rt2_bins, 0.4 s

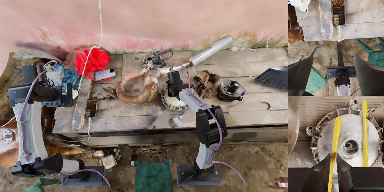R 457 -200 86, 61 0 -79, 2 -100 2, 12. L 277 350 314, 48 -1 -88, -3 -100 0, 87. Camera -88 -38 981, 51 1 -86, -1 -100 -2

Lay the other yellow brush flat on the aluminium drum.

0 134 126 106 128 128 128 255 128 128 128 128 128 128 0
